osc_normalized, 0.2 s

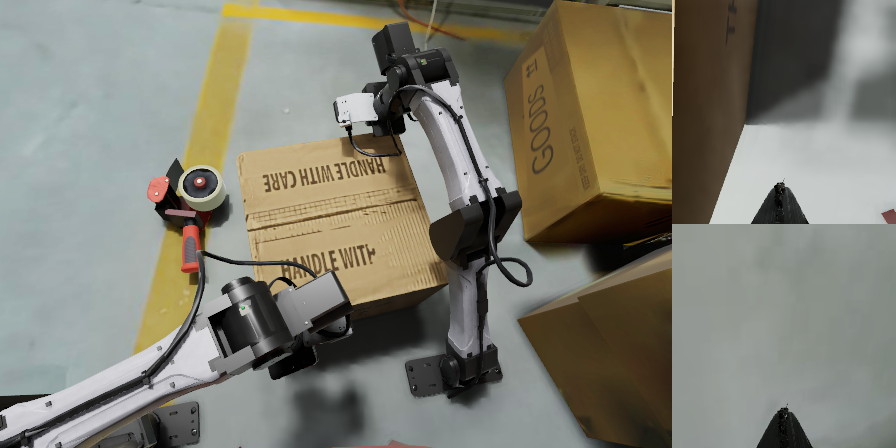R 515 -211 185, 37 9 -93, 93 4 37, 0. L 96 11 196, 0 -14 -99, -98 -19 2, 0. Camera 32 2 822, 37 -14 -92, -17 -98 8

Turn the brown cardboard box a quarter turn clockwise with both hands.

[0.000, -0.004, -0.032, -0.007, 0.029, -0.006, 1.00, 0.002, -0.001, -0.031, 0.031, 0.009, 0.001, 1.00]
